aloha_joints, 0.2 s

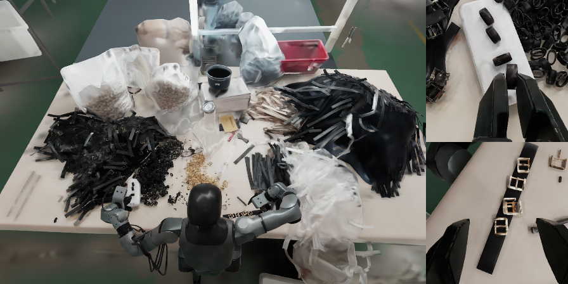R joints -93 -88 125 13 38 -60 64, 147 -209 71, -36 54 -76, 85 53 -2, 59. L joints 14 52 60 -3 -2 48 -78, 159 408 73, 63 -12 -77, -17 -98 1, 9. Camera -153 -23 1159, 52 3 -85, 6 -100 1
[0.239, 0.900, 1.042, -0.045, -0.038, 0.834, -1.362, 0.11, -1.626, -1.540, 2.188, 0.234, 0.659, -1.044, 1.114, 0.72]

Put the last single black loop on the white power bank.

[0.233, 0.868, 1.003, -0.036, -0.045, 0.798, -1.312, 0.01, -1.626, -1.540, 2.188, 0.234, 0.659, -1.044, 1.114, 0.73]
